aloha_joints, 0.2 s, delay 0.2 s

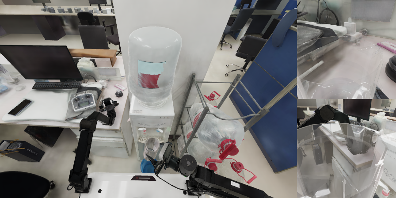R joints 69 21 14 5 9 -1, 125 -69 223, 51 86 -6, 86 -51 0, 69. L joints -8 143 78 65 -36 0, 600 319 46, 88 47 -7, 47 -88 -2, 74. Camera -105 -57 834, 69 1 -73, 2 -100 0
[-0.148, 2.496, 1.363, 1.129, -0.620, -0.004, 0.84, 1.206, 0.372, 0.238, 0.088, 0.157, -0.012, 0.79]

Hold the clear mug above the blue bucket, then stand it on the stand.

[-0.151, 2.412, 1.306, 1.098, -0.605, -0.009, 0.37, 1.206, 0.372, 0.238, 0.088, 0.157, -0.012, 0.32]
